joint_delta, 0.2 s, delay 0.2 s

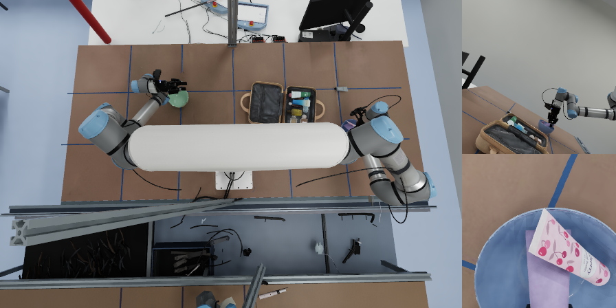R joints 75 -120 100 -70 134 -13, 232 -838 82, -18 -6 -98, 41 -91 -1, 34. L joints -56 -121 -52 -249 -125 -77, 499 298 296, -1 -100 0, -87 1 50, 57. Camera -175 29 1620, 18 0 -98, -3 -100 0

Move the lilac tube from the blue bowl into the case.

R531490637355492386466
